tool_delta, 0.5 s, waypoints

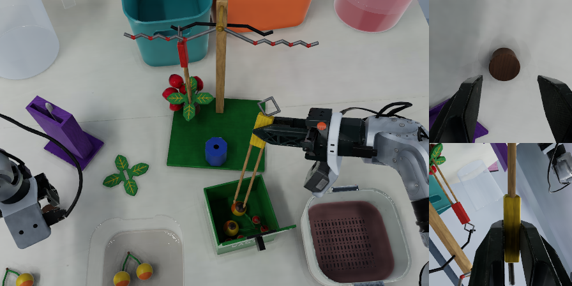R 67 463 257, -92 28 26, -37 -47 -80, 12. L -298 629 193, -2 100 -1, -89 -2 -46, 49. Camera 682, 0 89 45, 100 0 0

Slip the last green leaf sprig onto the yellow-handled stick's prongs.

R497468475509485543488 L499467478507508461501
